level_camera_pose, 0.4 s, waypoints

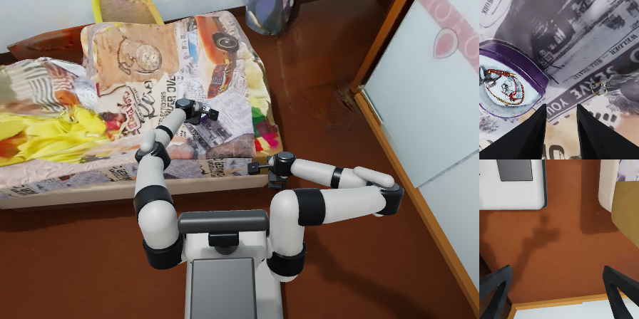R 142 1053 454, 0 100 -4, -1 4 100, 89. L -197 1105 760, -2 99 16, -16 15 -98, 30. Camera 1171, 0 89 46, 100 0 0
R535763364500600496499504600089 L451776440498599516484515402030

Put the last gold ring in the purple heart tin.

R535763364500600496499504600090 L449785431491599487473485405030
